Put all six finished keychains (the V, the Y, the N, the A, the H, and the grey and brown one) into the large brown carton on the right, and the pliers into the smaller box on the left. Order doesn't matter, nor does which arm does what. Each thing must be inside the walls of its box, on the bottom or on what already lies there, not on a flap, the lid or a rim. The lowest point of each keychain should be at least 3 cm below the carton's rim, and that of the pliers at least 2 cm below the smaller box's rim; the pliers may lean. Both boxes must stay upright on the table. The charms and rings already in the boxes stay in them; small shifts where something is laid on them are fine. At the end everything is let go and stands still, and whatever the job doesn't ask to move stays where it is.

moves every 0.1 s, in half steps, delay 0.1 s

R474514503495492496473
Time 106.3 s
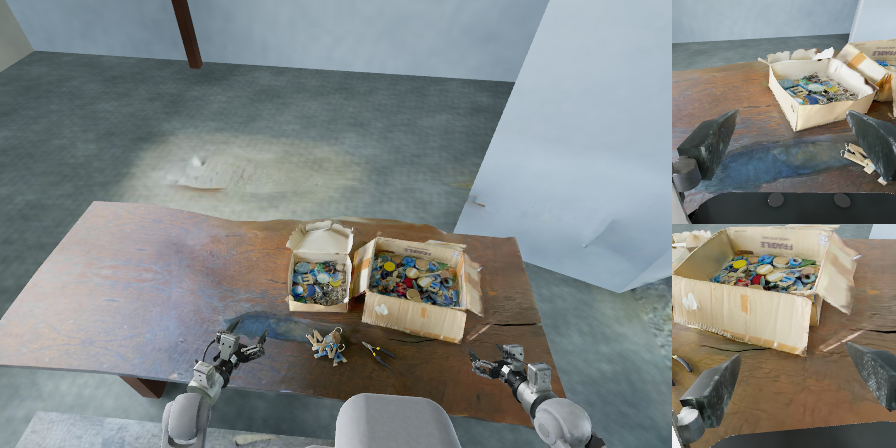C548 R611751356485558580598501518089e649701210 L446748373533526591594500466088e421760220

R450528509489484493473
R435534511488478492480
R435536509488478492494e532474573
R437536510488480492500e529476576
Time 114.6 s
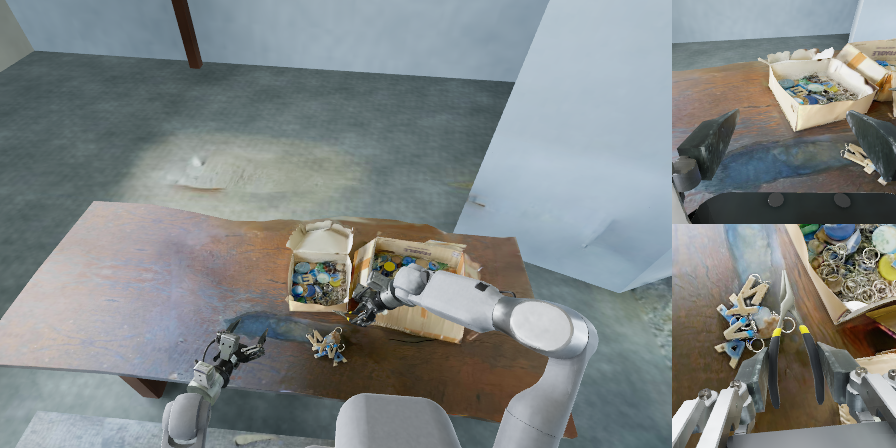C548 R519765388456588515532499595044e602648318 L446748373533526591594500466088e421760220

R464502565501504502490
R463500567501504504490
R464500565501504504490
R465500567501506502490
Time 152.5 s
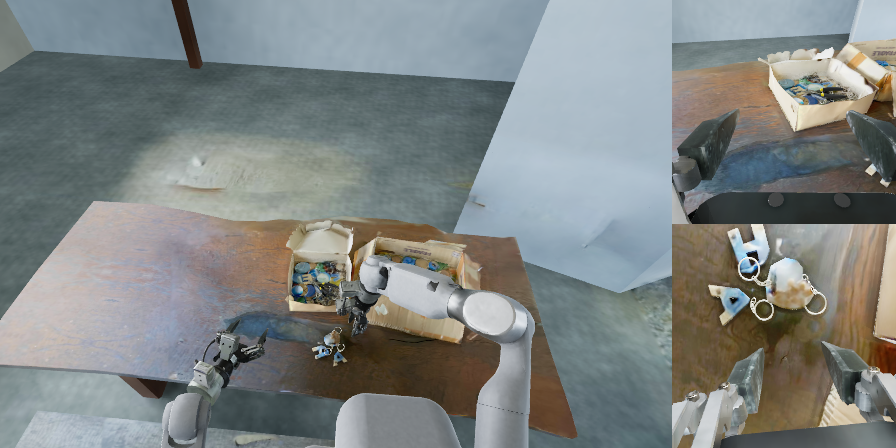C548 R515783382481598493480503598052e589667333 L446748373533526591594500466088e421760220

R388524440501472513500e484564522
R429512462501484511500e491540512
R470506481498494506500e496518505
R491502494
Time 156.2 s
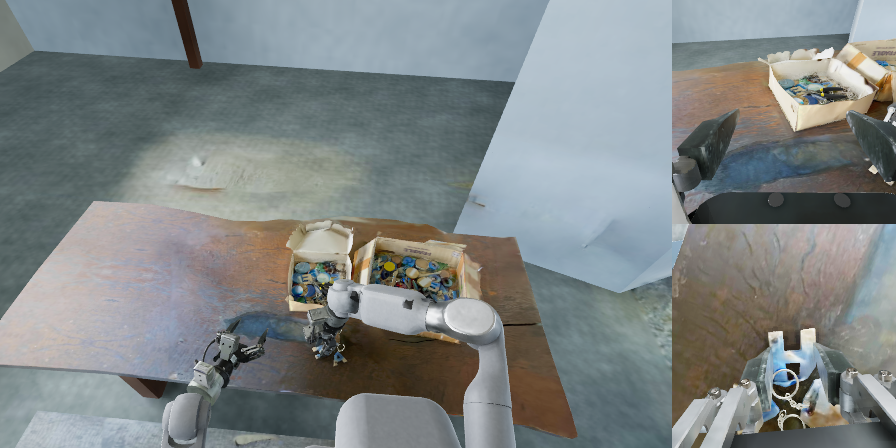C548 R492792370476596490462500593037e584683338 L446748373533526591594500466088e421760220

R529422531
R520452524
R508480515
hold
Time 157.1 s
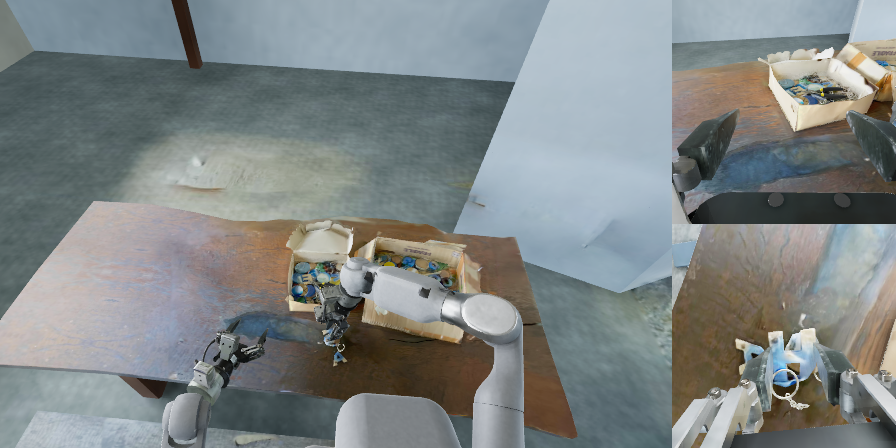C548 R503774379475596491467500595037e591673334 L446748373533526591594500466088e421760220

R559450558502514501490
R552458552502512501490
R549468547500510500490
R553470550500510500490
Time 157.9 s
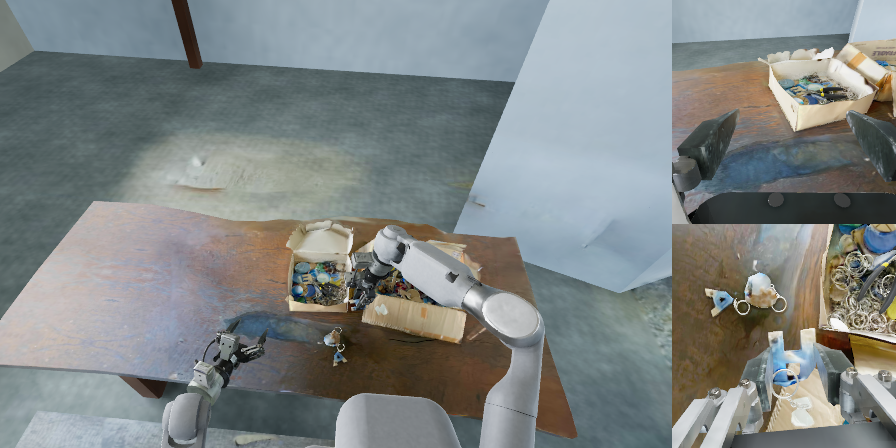C548 R524762398473596495482500598037e598670332 L446748373533526591594500466088e421760220

R559500549500510500490
R559502551500512500490
R559502551500512500490
R559502551500510500490
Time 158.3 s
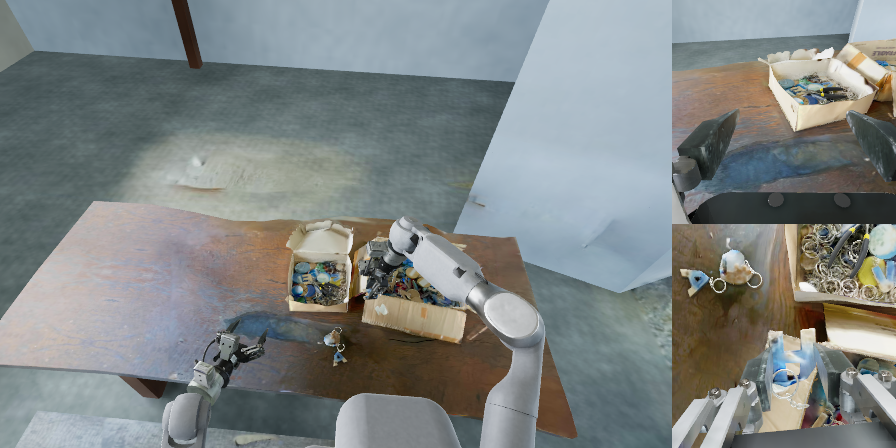C548 R535761408473596497488500599037e598672332 L446748373533526591594500466088e421760220

R557502551501510498490
R555502550501512498490
R553506548500512500490
R557510549500512500490
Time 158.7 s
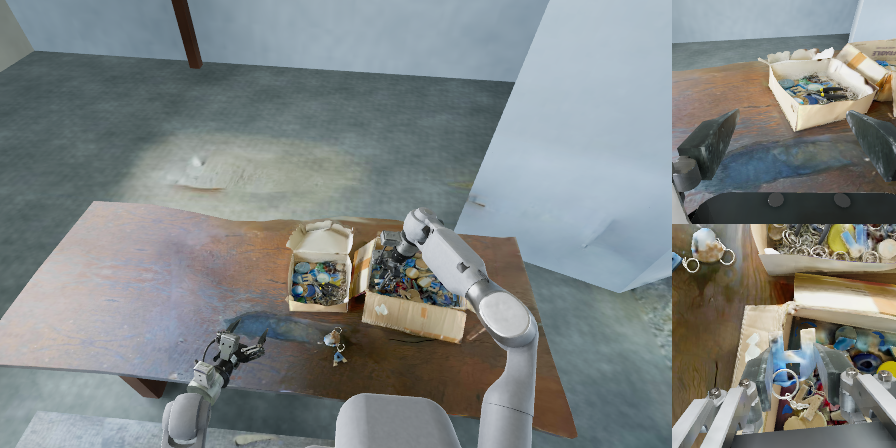C548 R545761416473596499494500600037e597676334 L446748373533526591594500466088e421760220

R553522548500512500490
R549530547500512500490
R537550533500512500490
R525564521500512500490
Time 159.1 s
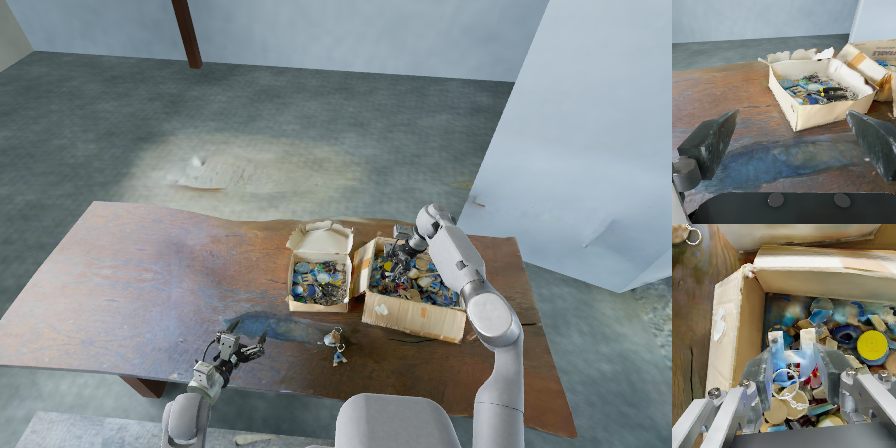C548 R555765425472596501502500600037e593683336 L446748373533526591594500466088e421760220

R514572508498510499490
R509574505500510500490
R504568501500506500490
R503562497
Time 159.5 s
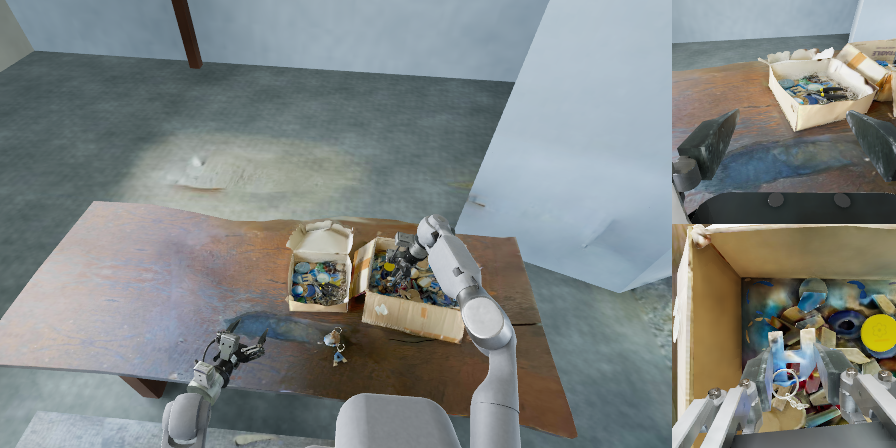C548 R557779428472596503508499600037e592690337 L446748373533526591594500466088e421760220

R502536501498502499516
R500514500500502500516
R499500502500500500514
R502498499500500500505
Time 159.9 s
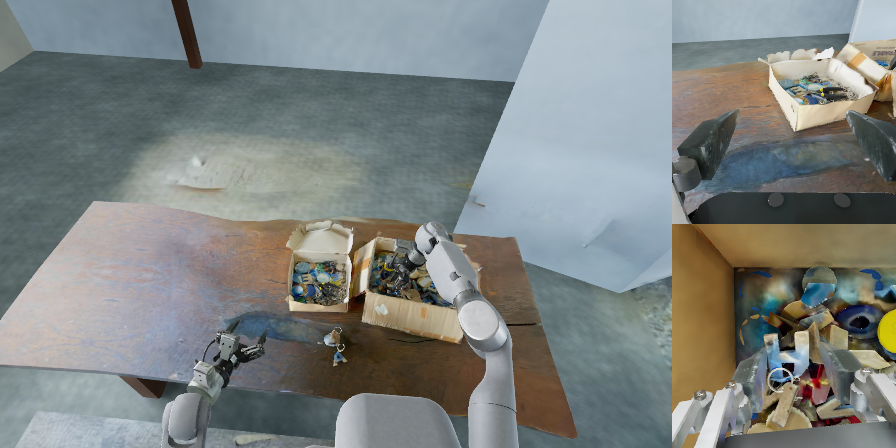C548 R558785427472596502509500600051e592694338 L446748373533526591594500466088e421760220

R501500502
hold
hold
R502462501
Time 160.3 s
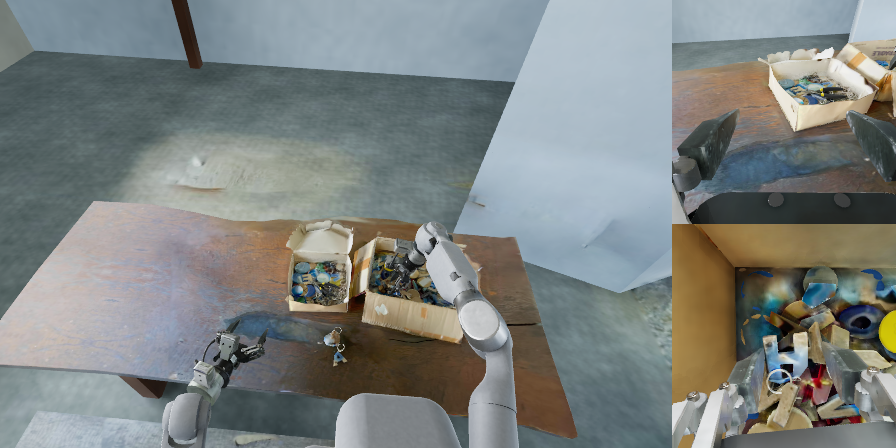C548 R558785428472596503509500600051e592693338 L446748373533526591594500466088e421760220

R500424500
R495402486502500501515
R488404468502500501515
R484430452500498500511
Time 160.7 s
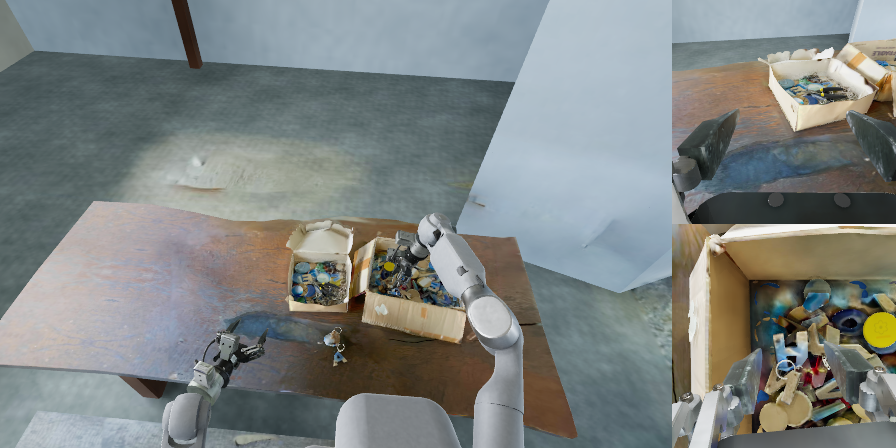C548 R557770424473596503510500599063e597684335 L446748373533526591594500466088e421760220

R481450447
R482466443e542442468
R482468445e536444466
R495482465
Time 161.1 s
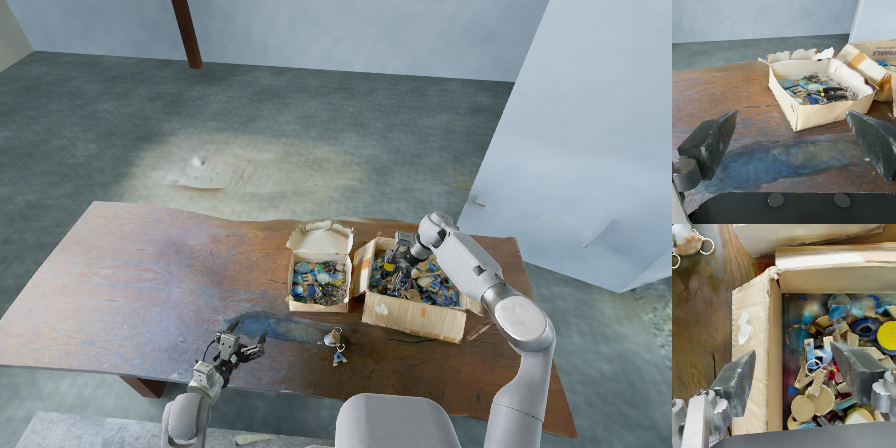C548 R553762415472596503509500600066e605674330 L446748373533526591594500466088e421760220

R494484469
R492484467
R492482469
R495488482
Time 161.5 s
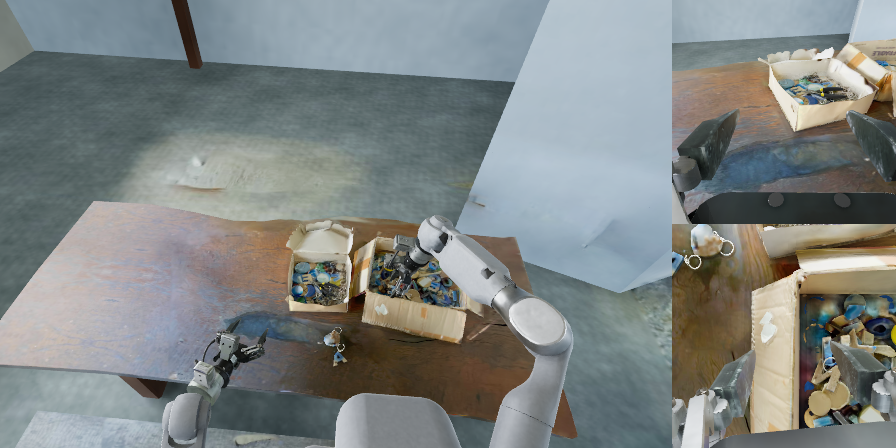C548 R552759408473596502509500600066e609668326 L446748373533526591594500466088e421760220

R494490484e501472488
R494488484e499468487
R500490484
R497492487
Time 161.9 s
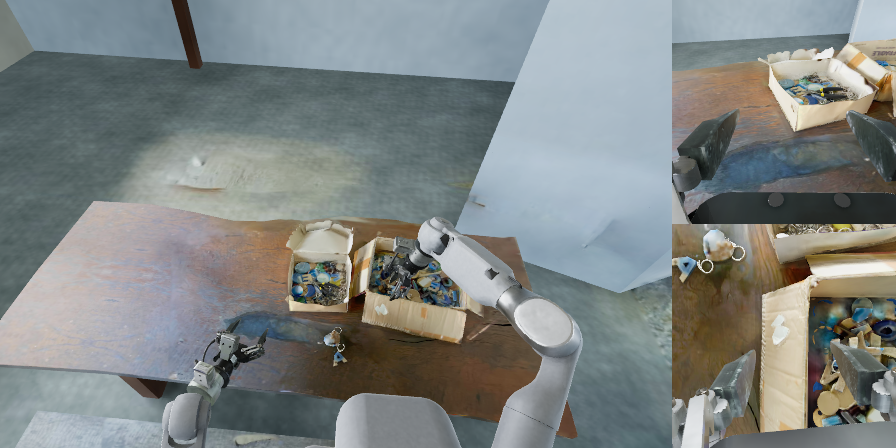C548 R550757405472596502509500600066e610664324 L446748373533526591594500466088e421760220

R499494487
R499494489
R499494489e497478489
R496494491e494476490
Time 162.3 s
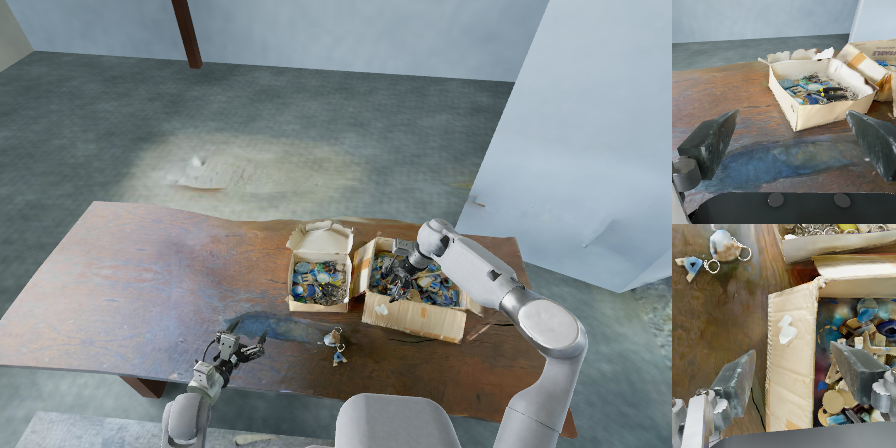C548 R549756402472596502509500600066e611662323 L446748373533526591594500466088e421760220

R504496495
hold
hold
hold
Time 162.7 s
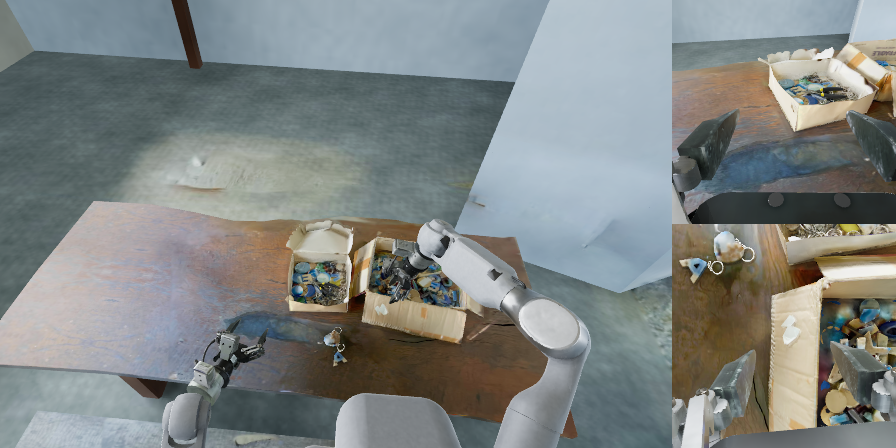C548 R549755401473596502509500600066e611660321 L446748373533526591594500466088e421760220

hold
R483512493500516500500
R465524484500532500500
R456530471498534499500
R455530469498534499500e485476494
R455532469498534499500e448442492
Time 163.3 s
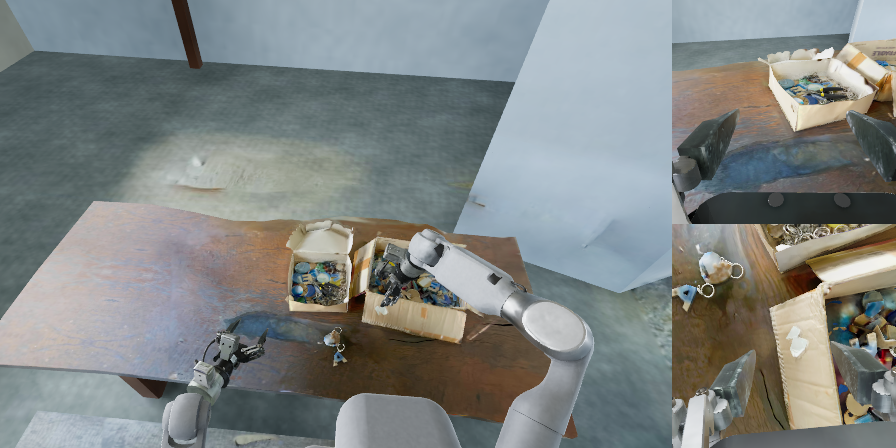C548 R541760399472596510535501594066e609658321 L446748373533526591594500466088e421760220

R468532475499532496500
R473534476500532494500
R469534475500534494500e433456496
R466532474499534496500e434466499
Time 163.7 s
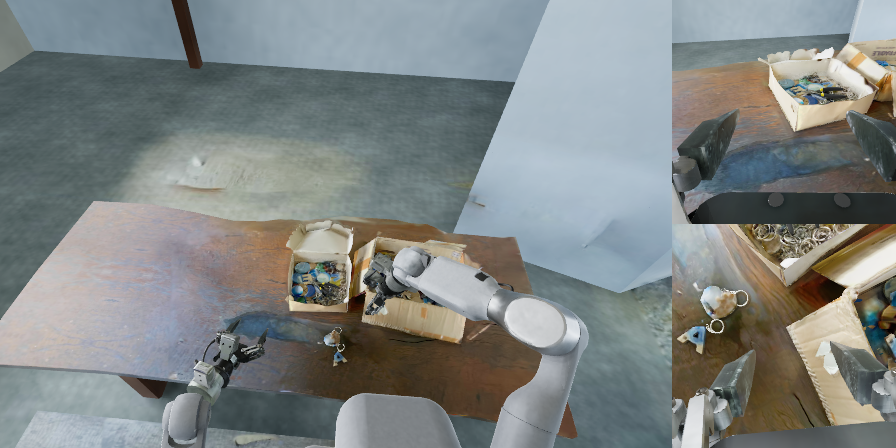C548 R533765395476596515556501583066e600650320 L446748373533526591594500466088e421760220

R465530476499532496500
R465532476499532496500
R457532474501532498500
R455532473501532498500
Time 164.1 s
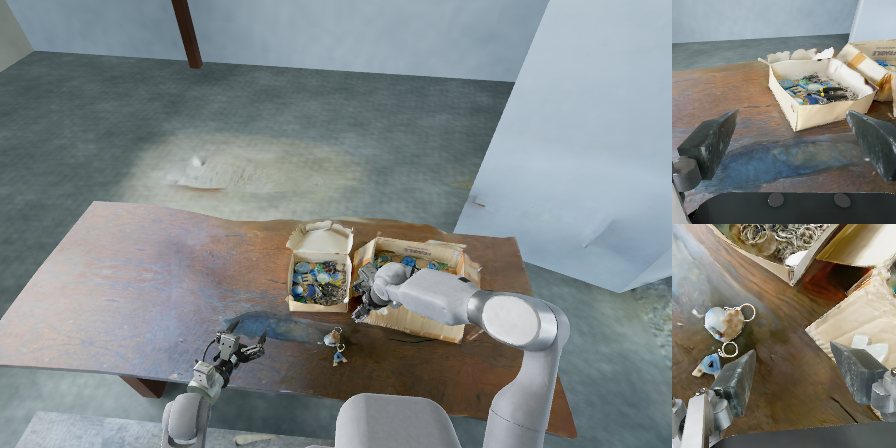C548 R526771391482596521576500564066e589646321 L446748373533526591594500466088e421760220

R455532473499534498500
R455530475499534498500e473524522
R455532475501532498500e539582548
R448536469497532503500
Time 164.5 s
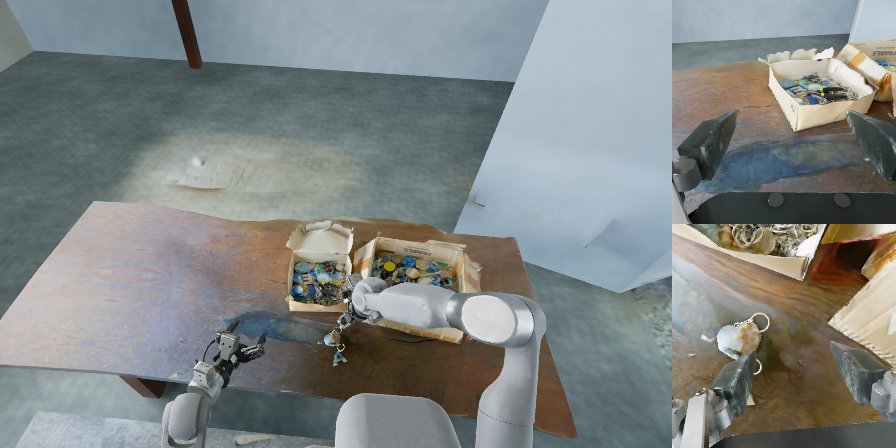C548 R519777387491596526591497542066e583650324 L446748373533526591594500466088e421760220

R440536463494534509500
R452524472494520509500e545636539
R455522475495516509500
R468516487499522504500
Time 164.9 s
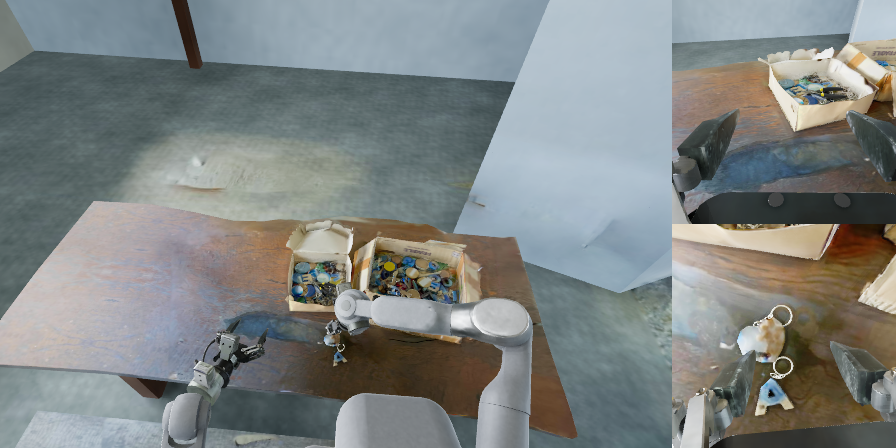C548 R511782383495596526597499523066e594677334 L446748373533526591594500466088e421760220

R469520483498520501500e487572517
R473516486498512501500
R476514487499510502500
R483510493499510502500e494550507
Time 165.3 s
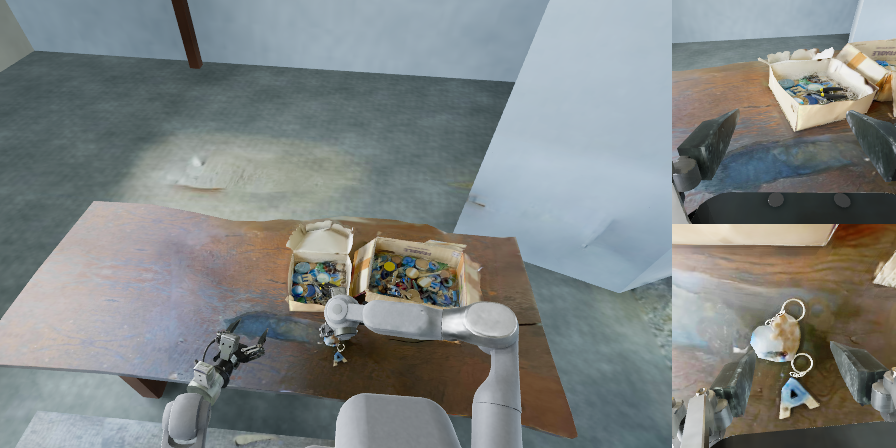C548 R506785381498596527600499510066e592688337 L446748373533526591594500466088e421760220

R486510492498510501500e498564506
R482512489497510503500
R486510492499508502500
R487508494500508500500e489538503
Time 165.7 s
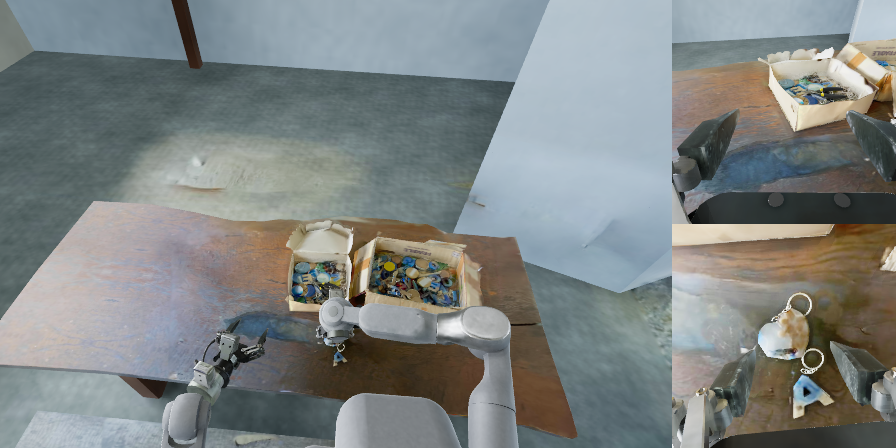C548 R504787379499596526600500503066e591695338 L446748373533526591594500466088e421760220

R487508494500508500500e491542504
R486508492497504503500
R493504496
hold
